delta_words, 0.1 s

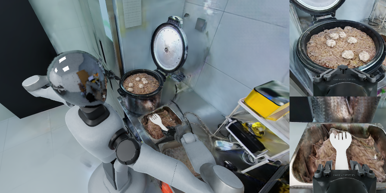R 154 929 524, -39 64 66, 86 -1 51, 49. L -211 703 867, 78 62 11, 14 0 -99, 0. Camera 1019, 0 73 69, 100 0 0

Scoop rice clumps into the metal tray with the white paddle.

R right 7 down 7 near 9 tipaway 3 cw 1 tipleft 2 close 4 L right 0
